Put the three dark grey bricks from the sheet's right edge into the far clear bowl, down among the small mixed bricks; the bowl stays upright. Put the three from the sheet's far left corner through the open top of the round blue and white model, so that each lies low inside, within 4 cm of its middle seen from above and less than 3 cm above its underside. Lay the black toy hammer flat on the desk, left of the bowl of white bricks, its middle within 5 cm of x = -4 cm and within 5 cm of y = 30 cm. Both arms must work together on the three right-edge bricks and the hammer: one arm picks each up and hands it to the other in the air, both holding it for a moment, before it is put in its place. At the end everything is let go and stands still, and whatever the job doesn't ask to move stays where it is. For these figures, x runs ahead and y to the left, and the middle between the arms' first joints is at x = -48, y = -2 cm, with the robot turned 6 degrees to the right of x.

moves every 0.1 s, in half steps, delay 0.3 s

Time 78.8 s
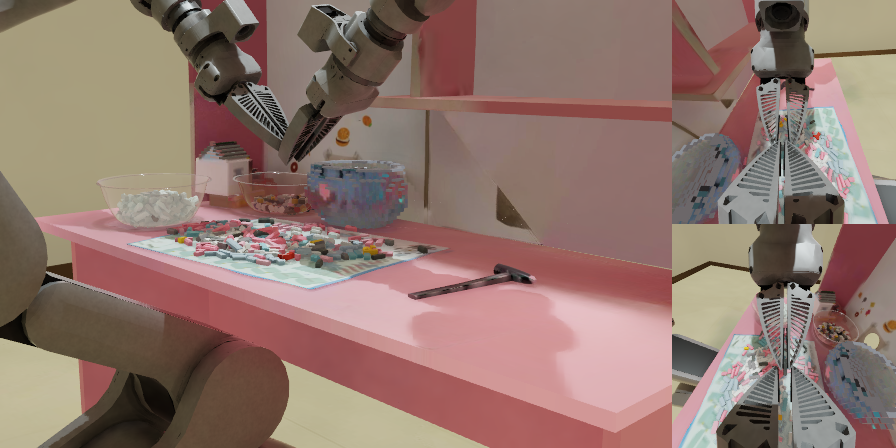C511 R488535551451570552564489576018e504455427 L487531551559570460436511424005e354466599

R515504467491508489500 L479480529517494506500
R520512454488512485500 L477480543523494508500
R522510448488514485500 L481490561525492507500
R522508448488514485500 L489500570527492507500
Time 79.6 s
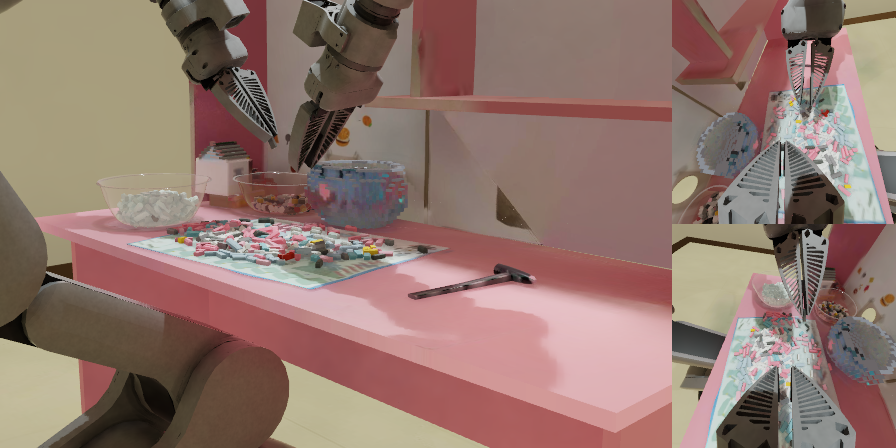C511 R493536537465581548571489570018e500451416 L480528564555581480439522424005e355458601

R531512466488514485500 L493500570527494507500
R539514479489514483500 L493500570525494507500
R547516493487512483500 L493500570525492507500
R551518500486512485500 L493500570525492507500e527462503
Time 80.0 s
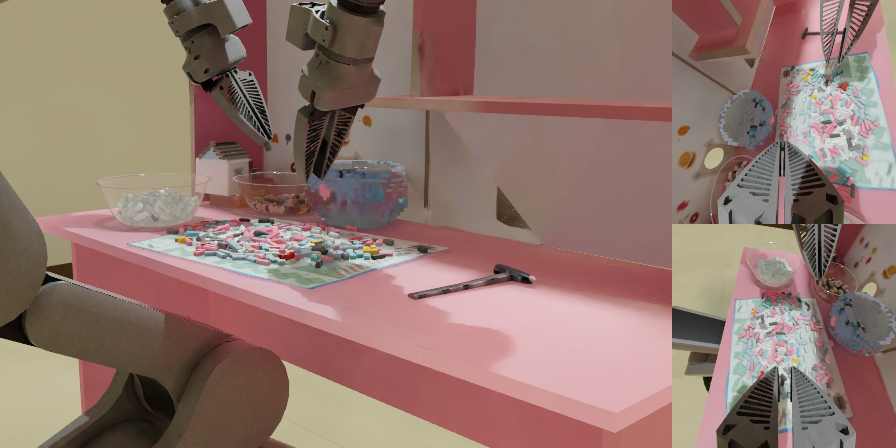C511 R497539527478588542576488564018e497450411 L477531578550587497441532425005e359453602

R554518508486512485500 L495500570525492507500e529448502
R554516510486512485500 L497496575528492505500
R552518509486512485500 L503492577527494503500
R548520508486514485500 L511486578525494502500
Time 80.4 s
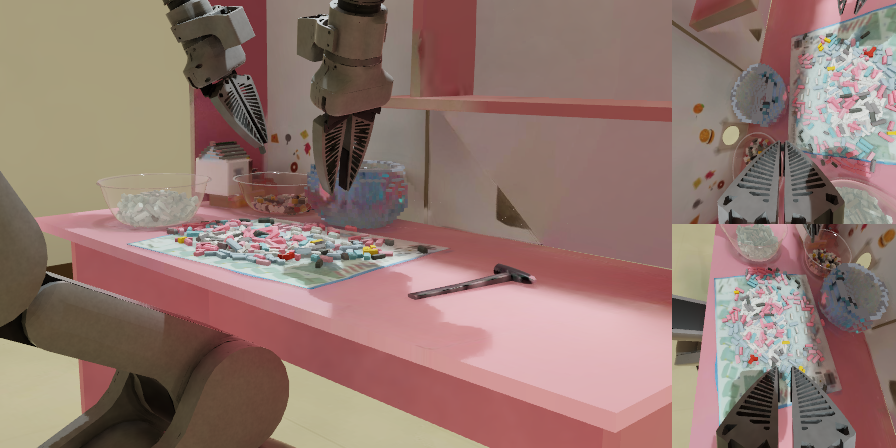C511 R506543526492593536580485558018e500449415 L474534591544589514442540429005e364446603

R548520508486514485500 L518520559516496501500e534474493
R547520505486512485500 L531536546509498499500
R547522505486512487500 L535550533
R544520507486512487500 L534558531
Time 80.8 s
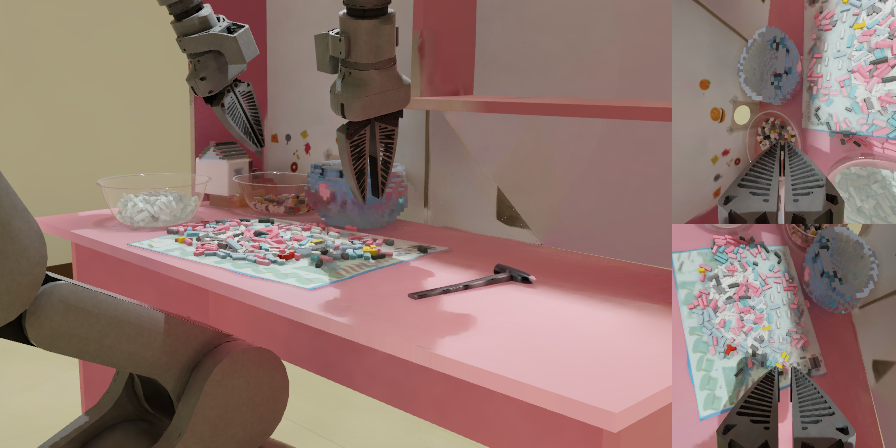C511 R517546528505596528583480552019e504447426 L472537605539587530444548433005e370436602

R528514505492508491500 L520544515
R524516504492506493500 L517542512
R531518502490508492500 L521544513e523506493
R526514505492508493500 L518542510e523502493
